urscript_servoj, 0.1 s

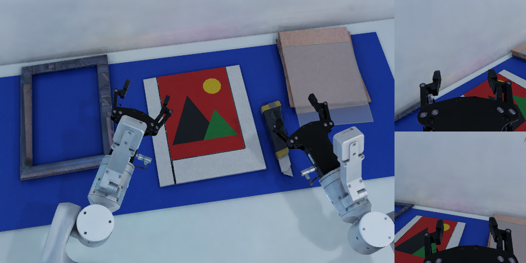R joints 0 18 -13 -100 15 0 4, 551 -145 174, 94 34 7, 34 -94 5, 70. L joints -14 25 25 -95 -13 3 1, 593 130 194, 93 -37 6, -35 -90 -25, 70. Camera 88 77 1013, 46 -4 -89, -8 -100 0
servoj([0.0022, 0.3158, -0.2276, -1.7462, 0.2610, -0.0074, 0.0767]) # right
rq_move(0) # right
servoj([-0.2523, 0.4410, 0.4401, -1.6564, -0.2270, 0.0475, 0.0124]) # left
rq_move(0) # left

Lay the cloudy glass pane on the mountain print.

servoj([-0.0025, 0.3336, -0.2243, -1.7659, 0.2514, 0.0270, 0.0763]) # right
servoj([-0.2507, 0.4502, 0.4346, -1.6641, -0.2417, 0.0637, -0.0022]) # left
